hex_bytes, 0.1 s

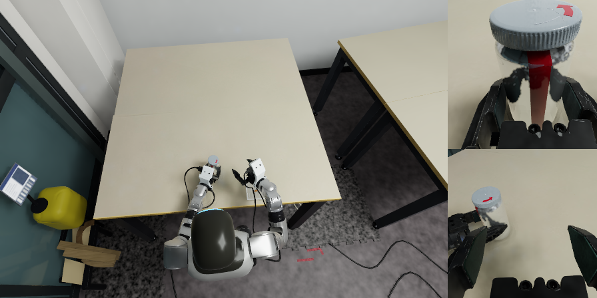R 54 956 472, -61 22 76, 79 10 60, 81. L -71 1054 521, 34 16 93, 94 0 -35, 52. Camera 1099, -2 86 50, 100 2 0

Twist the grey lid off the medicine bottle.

7E47EB7FE7F18187F2000802803805800800800DC8
